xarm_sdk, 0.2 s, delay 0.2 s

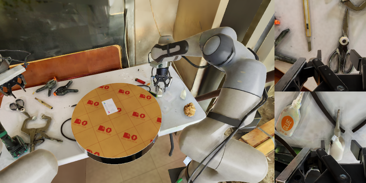R 575 -301 17, -36 10 -93, -27 -96 0, 53. L 595 537 115, -9 -10 -99, -72 69 -1, 57. Camera -187 -10 865, 67 -12 -73, -17 -99 0
right.set_servo_cartesian([574.8, -301.3, 17.2, 179.8, 22.1, -15.7])
right.set_gripper_position(513)
left.set_servo_cartesian([595.3, 536.7, 114.9, -179.5, -7.7, -133.9])
left.set_gripper_position(546)

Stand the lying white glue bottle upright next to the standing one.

right.set_servo_cartesian([572.4, -300.8, 16.4, 180.0, 22.2, -15.2])
right.set_gripper_position(4)
left.set_servo_cartesian([596.6, 535.0, 118.6, -179.5, -7.6, -133.9])
left.set_gripper_position(543)
